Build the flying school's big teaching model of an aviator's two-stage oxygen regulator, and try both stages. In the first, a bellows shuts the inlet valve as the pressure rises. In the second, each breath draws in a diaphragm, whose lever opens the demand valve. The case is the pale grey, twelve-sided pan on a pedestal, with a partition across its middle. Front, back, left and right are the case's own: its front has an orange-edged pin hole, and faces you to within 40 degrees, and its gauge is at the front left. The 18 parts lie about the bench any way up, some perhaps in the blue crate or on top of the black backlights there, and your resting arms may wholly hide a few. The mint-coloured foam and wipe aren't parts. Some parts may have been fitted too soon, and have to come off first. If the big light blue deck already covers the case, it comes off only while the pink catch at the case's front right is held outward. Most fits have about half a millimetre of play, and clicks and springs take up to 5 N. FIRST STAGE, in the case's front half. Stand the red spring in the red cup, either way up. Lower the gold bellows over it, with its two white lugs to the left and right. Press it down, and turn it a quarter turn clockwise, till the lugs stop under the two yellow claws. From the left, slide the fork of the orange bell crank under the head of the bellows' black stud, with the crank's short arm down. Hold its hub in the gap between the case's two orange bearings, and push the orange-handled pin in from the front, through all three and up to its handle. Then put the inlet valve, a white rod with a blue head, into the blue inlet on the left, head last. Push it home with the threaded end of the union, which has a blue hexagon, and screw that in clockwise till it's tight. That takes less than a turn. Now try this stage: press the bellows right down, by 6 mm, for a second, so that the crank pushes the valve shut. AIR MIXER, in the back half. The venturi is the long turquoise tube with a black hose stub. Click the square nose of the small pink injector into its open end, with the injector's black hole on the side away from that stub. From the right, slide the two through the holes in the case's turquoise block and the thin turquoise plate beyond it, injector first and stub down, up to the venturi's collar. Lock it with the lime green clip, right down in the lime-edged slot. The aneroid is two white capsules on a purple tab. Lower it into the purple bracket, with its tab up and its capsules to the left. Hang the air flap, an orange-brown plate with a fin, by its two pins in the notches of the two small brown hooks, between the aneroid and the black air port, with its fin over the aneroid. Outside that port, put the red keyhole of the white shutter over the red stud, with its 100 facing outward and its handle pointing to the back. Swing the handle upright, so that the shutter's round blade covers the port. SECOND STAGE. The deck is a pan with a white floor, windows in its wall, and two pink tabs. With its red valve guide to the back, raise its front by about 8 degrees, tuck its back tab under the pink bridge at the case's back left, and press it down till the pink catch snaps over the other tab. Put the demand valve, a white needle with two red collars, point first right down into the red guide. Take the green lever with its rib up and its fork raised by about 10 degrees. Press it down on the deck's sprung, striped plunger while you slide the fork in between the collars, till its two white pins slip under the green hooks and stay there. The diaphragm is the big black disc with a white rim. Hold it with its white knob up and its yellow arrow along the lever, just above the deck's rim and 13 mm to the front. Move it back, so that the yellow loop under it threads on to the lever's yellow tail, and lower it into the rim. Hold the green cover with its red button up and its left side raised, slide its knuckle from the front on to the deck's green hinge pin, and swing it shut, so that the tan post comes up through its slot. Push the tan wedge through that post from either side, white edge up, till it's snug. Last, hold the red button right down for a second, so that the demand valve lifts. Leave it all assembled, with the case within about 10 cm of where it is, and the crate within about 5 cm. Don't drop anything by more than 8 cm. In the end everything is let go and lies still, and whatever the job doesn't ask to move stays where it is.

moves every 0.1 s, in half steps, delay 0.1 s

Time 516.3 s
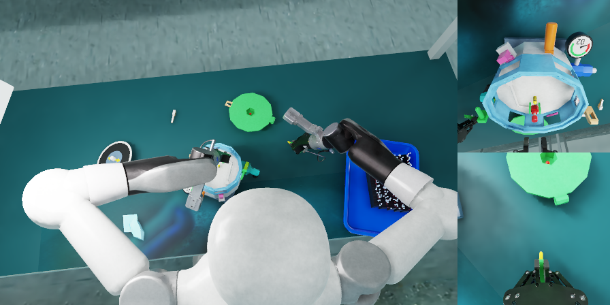C569 R553802372462587530560500580007e624716293 L487768353518587545407500537021e407683298

R474500453500476500494
R476500453500476500494
R471498443500470500494
R474498453500476500494
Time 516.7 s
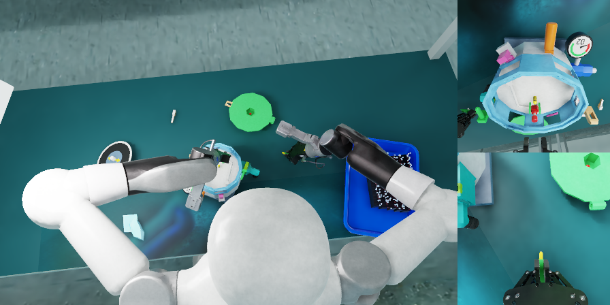C569 R547802361457588521543499590007e626715292 L487768353518587545407500537021e407683298

R474498453500476500494
R469500442500470500494
R474500451500476502494
R474498451500476502494
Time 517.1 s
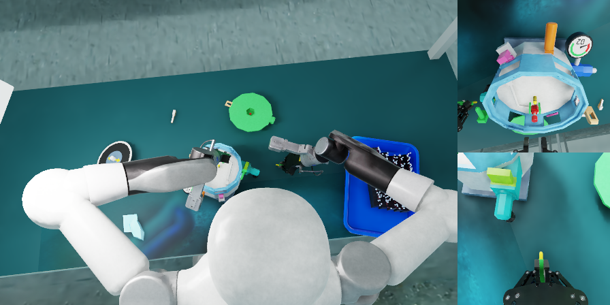C569 R541802350453588513525499597007e626714292 L487768353518587545407500537021e407683298

R471500443500470500494
R474500453500476500494e498508500
R472498451500476500494e498510502
R467500438498470500494
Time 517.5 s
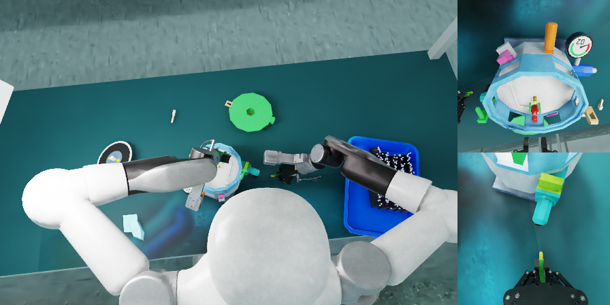C569 R537801340452588504507499600007e626714292 L487768353518587545407500537021e407683298

R470500449498474500494
R470500451500474500494
R467498440500468500494
R470498449500474502494
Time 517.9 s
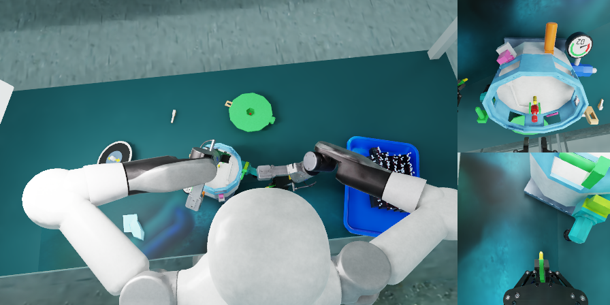C569 R531801329453588494487499599007e625715293 L487768353518587545407500537021e407683298

R470498451500476502494
R469500440498470500494
R472500449498474500494
R476504457500478500494
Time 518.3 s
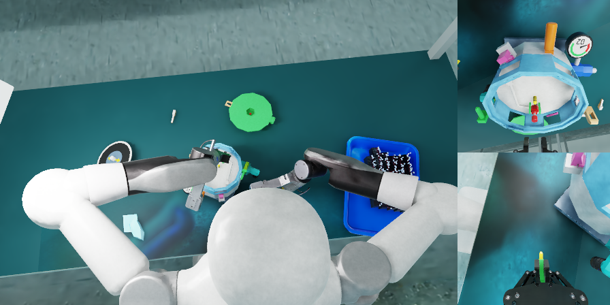C569 R525801318454588485468500595007e622715296 L487768353518587545407500537021e407683298

R476506457500478500494
R476506459500480500494
R481506469500484500494e488514509
R491512480498490500494e492516504
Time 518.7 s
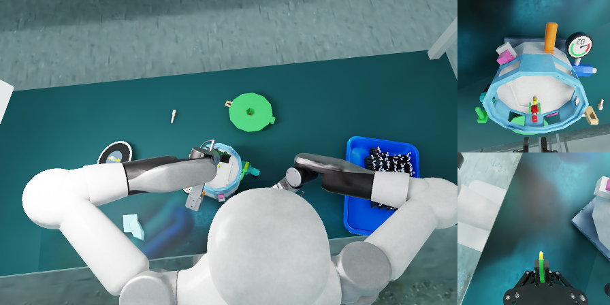C569 R521802311457588480456499590007e619716300 L487768353518587545407500537021e407683298

R494518490
R498518496
R498516496500498500494
R498516496
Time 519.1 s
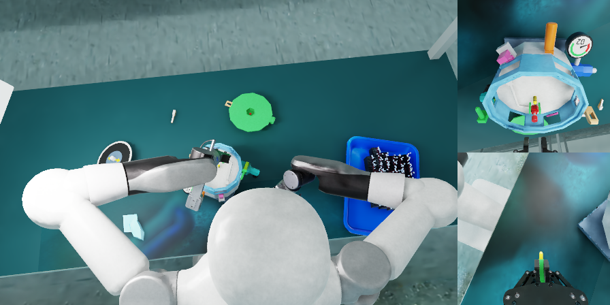C569 R520805309458588478453500588007e618719300 L487768353518587545407500537021e407683298

R498518496
R498518496
R500512496
R500506498
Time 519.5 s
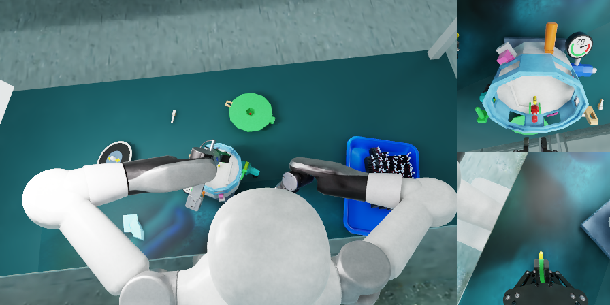C569 R520808309458588478453500588007e617720301 L487768353518587545407500537021e407683298

hold
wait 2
R500508498
R500514498
R500512498
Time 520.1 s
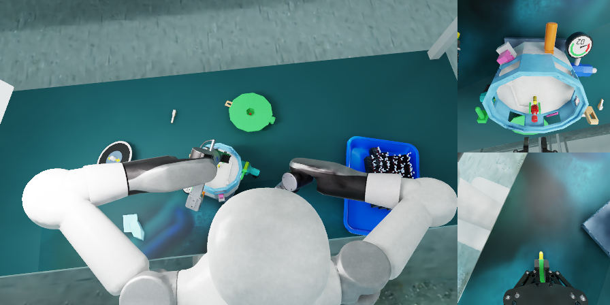C569 R520809309458588478452500588007e617720301 L487768353518587545407500537021e407683298

R500512498
R500514500
R500512498
R500510498
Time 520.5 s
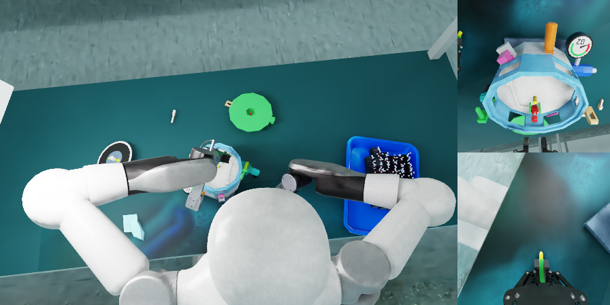C569 R520812308458588478452500588007e617721301 L487768353518587545407500537021e407683298

R500512500
R500512500
R500512498
R500500500
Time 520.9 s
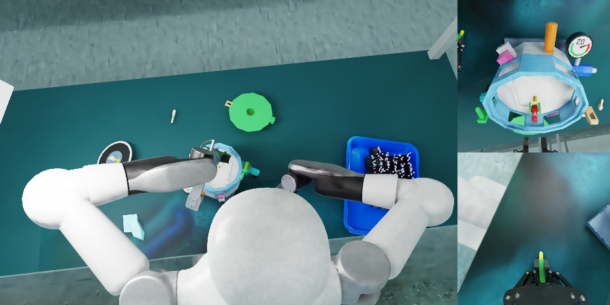C569 R519813308458588477452499588007e616722301 L487768353518587545407500537021e407683298

R500500500
hold
R500498500
R502496500
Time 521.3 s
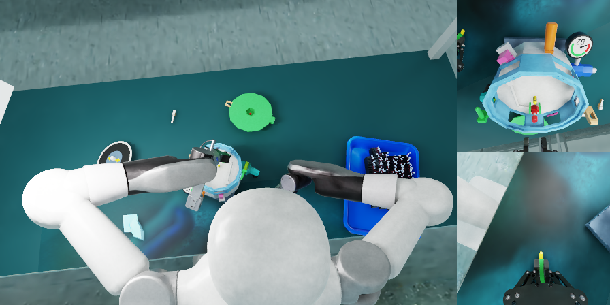C569 R519813308458588477452500588007e616722301 L487768353518587545407500537021e407683298

hold
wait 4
R500500502500500502514
R500500502500500502514
R500500502500500500511
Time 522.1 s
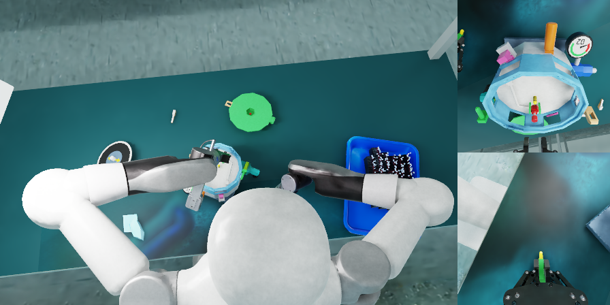C569 R519813308458588477452500588013e616722301 L487768353518587545407500537021e407683298

hold
hold
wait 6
R508484502
R516468507
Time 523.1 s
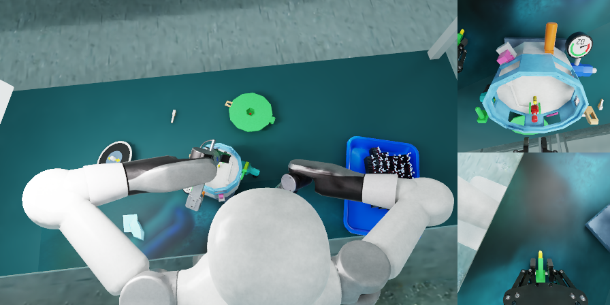C569 R520813308458588477452500588020e616721301 L487768353518587545407500537021e407683298

R519446515
R519434515
R518438533496508500500
R520446547490514500500
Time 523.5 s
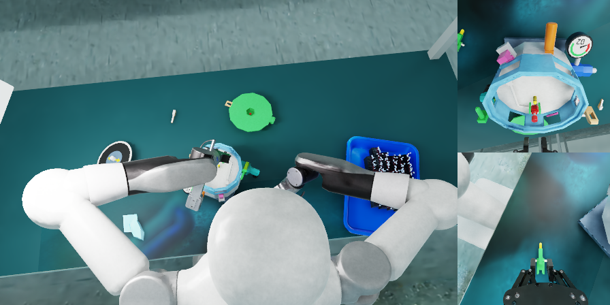C569 R523802310457587475452501588020e620717299 L487768353518587545407500537021e407683298

R521452555490514500500
R521454557490514498500
R523456559488516497500
R521458559488516499500
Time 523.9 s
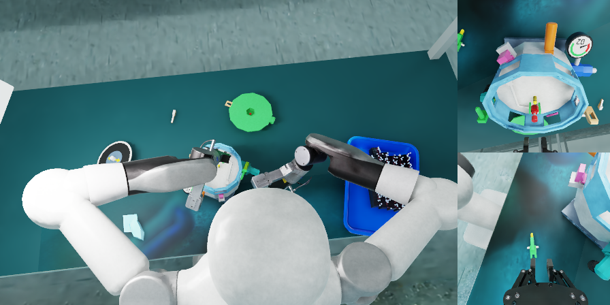C569 R527792320455585471461511592020e621713299 L487768353518587545407500537021e407683298

R521458559488516499500 L508500490498504502505
R521456559486516499500 L515500481496510504505
R519456559488516499500 L519498477494512506500
R519458559488516497500 L528496467492516508500
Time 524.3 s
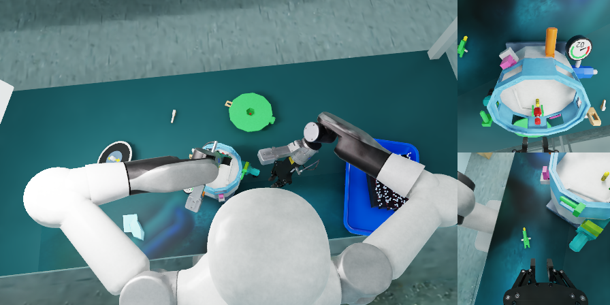C569 R532783331452582467472521594020e620710301 L489768350518589542409499540025e408682298

R521456557486516497500 L536496460492520510500
R518460553488514499500 L534496462492518510500
R514466545490512500500e485470517 L536498456490522510500
R514470539492510500500e483464517 L542498450487526511500
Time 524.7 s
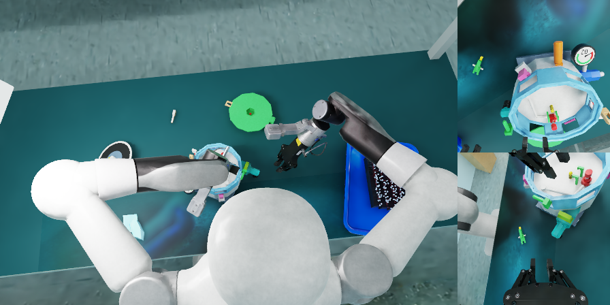C569 R535774341449578464481531593020e617708304 L495768342517593533415497552025e413680302

R515480531496506498500 L534496462492518508500
R507492514 L534498462492518510500
L538502450487524511500
Re496478504 L536500464492520508500e537502520
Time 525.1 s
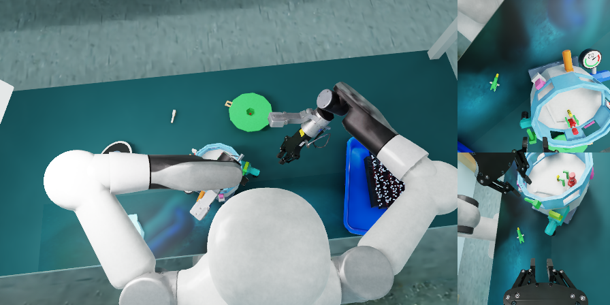C569 R537771346448577464485533593020e615703306 L502769332514597522424496565025e421677305

Re496474504 L532514465492518508500e537512522
R504502504 L536530456490520510500
L534532454490520510500
L530540461490518508500
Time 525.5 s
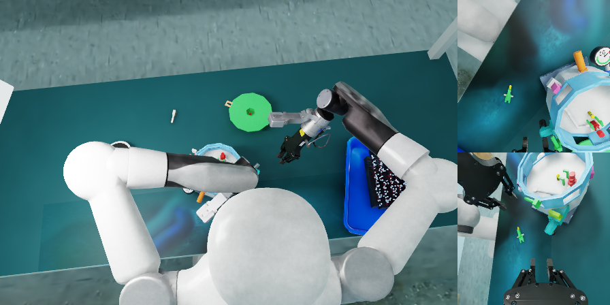C569 R537771346448578464485533593020e614701306 L509772324510599514435496575025e430679310

Re496474504 L528552465490516508500
Re494470504 L526562463492516510500
R504498502 L515540475494510506500
L513542477494508504500e521542513
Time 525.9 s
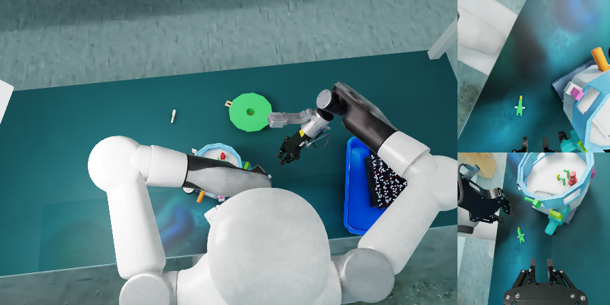C569 R537771346448577464485534593020e614698307 L515782317506600507443498582025e440685314

L517554477494510506500e529556513
L524564465492512506500
Re494476504 L513540481496508504500
Re492474504 L507536486496506504500
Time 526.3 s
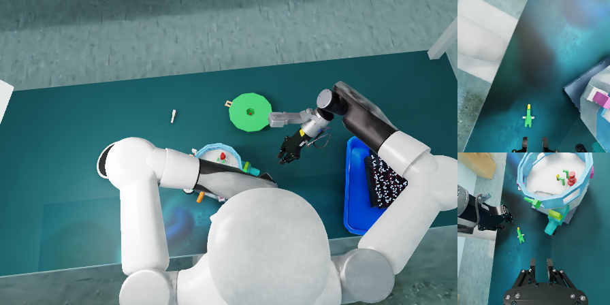C569 R537771346448577464485534593020e614697307 L518792312503600503449499586025e445694316

L506540492
L507542486496504502500e508552502
L507534488e504550500
L506520492
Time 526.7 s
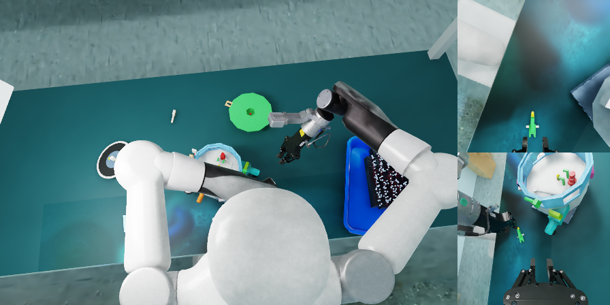C569 R537771346448577464485534593020e613695307 L519800310501600501452500588025e448700317

Re492476504 L502514498
Re490474504 L502516502
L500518500
L500518498
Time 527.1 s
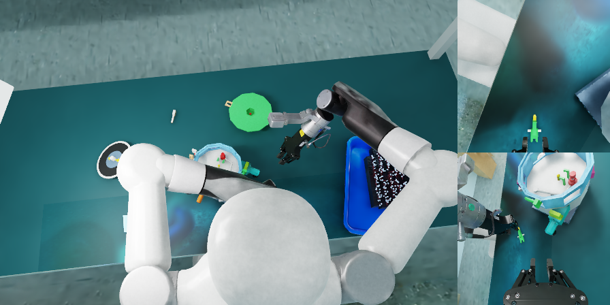C569 R537771346448578464485534593020e612692308 L519803310501600501452500588025e448705317

L500516498e498528498
L500516498e496530496
L502514500
Re492482504 L502508502
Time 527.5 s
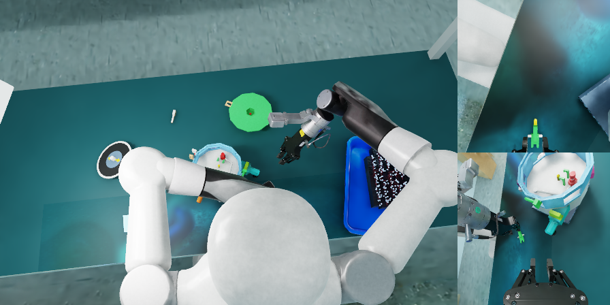C569 R537771346448577464485534593020e612692308 L519806310501600501452500588025e447709316

Re492484504
hold
hold
hold
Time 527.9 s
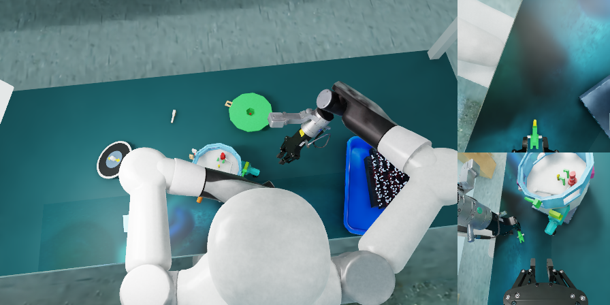C569 R537771346448578464485533593020e611690308 L519807310501600501452500588025e448709316

hold
hold
hold
hold
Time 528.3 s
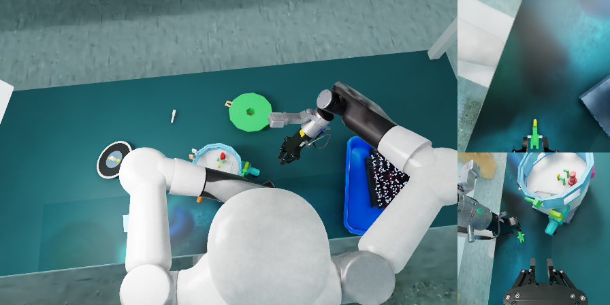C569 R537771346448577464485534593020e611690308 L520807310501600501452500588025e448710316

hold
L498512500
L498522500
L498524498498500502500
L498516498
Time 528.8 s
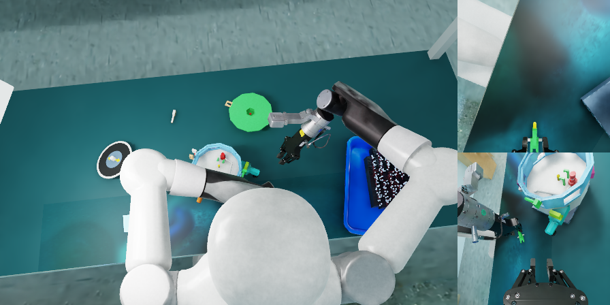C569 R537771346448577464485534593020e611690308 L519809310501600501452500588025e448711316

L498514498
L498514500
L500516500
L500516500e498524494
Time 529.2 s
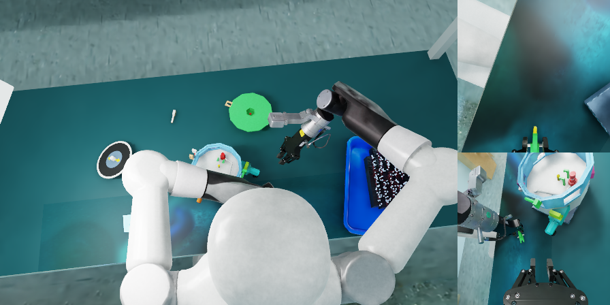C569 R537771346448577464485534593020e611690308 L519812310501600500452500588025e448713316

L498512498e496524494
L498506498500498500474
L500502502500498500474
L500500502500500500486
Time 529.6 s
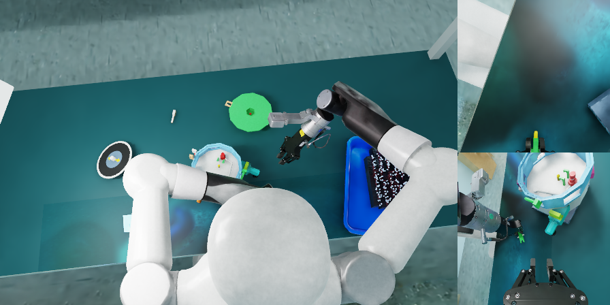C569 R537771346448577464485534593020e611690308 L519814310501600500452500588014e448716315

L500500502500500500494
L500500500500500500494
L500500500500500500494
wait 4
L500476500
L500452500
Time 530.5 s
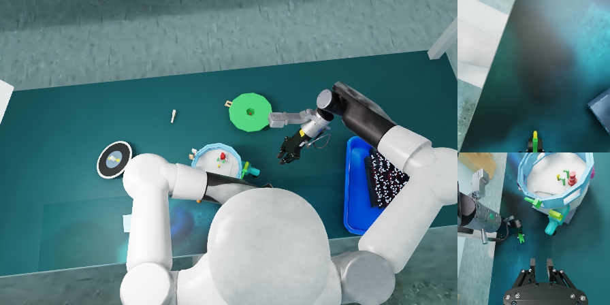C569 R537771346448577464485534593020e611690308 L519814309501600500452501588007e448715315

L496428510502498500494
L491416514504496500494
L481402525506490498494
L473394531504486496494
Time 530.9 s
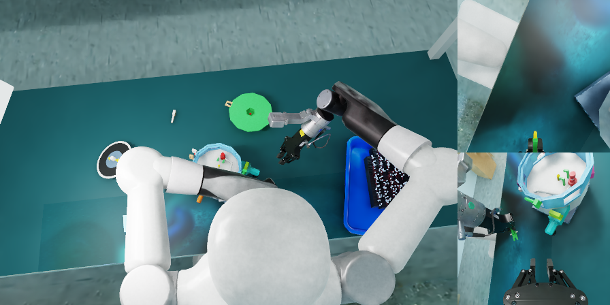C569 R537771346448577464485534593020e611690308 L518799310500600499449501586007e445705316

L466390536506484496494
L466390538506482496494
L456398544508476496494e449400472
L448404552508472496494e444402461
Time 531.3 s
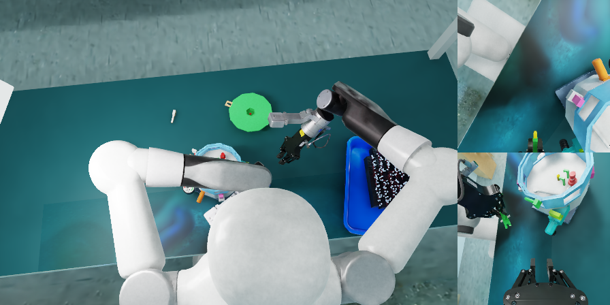C569 R537771346448577464485534593020e611690308 L511778316503600501438501579007e435689314

L441438553508472496494
L441470553508472496494
L448488538504476498494
L450494540504474498494e461484474
